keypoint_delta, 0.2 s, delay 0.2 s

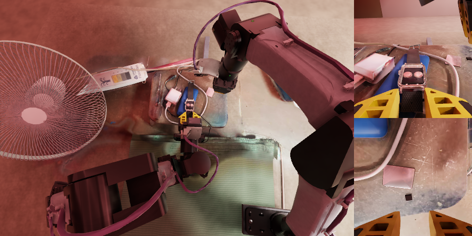R 139 496 258, -2 100 6, 28 -6 96, 23. L 29 518 151, 4 9 100, 100 1 -4, 20. Camera 544, -3 96 26, 100 3 0

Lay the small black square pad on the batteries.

R503516501507499494498502487 L500500500495500500505500500
